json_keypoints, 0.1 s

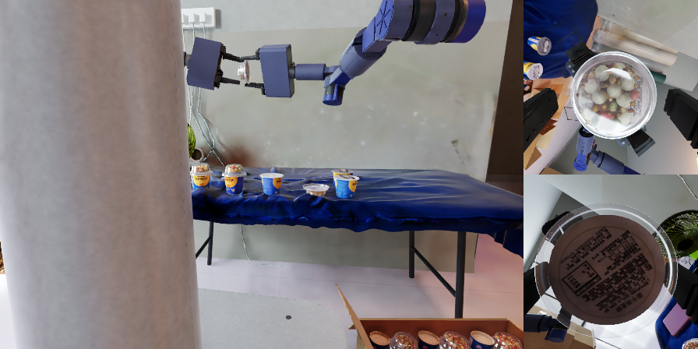R 512 17 372, 23 97 7, 51 -6 -86, 78. L 512 46 377, 26 -95 -18, 40 -7 91, 72. Camera -411 -202 217, 97 18 -18, 18 -98 0
{"right": {"points": [484.5, -99.7, 364.3, 487.1, 19.9, 414.2, 536.5, 14.0, 330.2]}, "left": {"points": [481.0, 159.5, 399.0, 530.3, 42.5, 419.0, 493.6, 48.8, 334.9]}}

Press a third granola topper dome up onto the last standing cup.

{"right": {"points": [484.5, -99.8, 364.3, 488.2, 19.6, 412.6, 535.5, 14.0, 332.0]}, "left": {"points": [480.9, 158.1, 399.4, 529.9, 41.1, 418.9, 493.5, 47.4, 335.7]}}
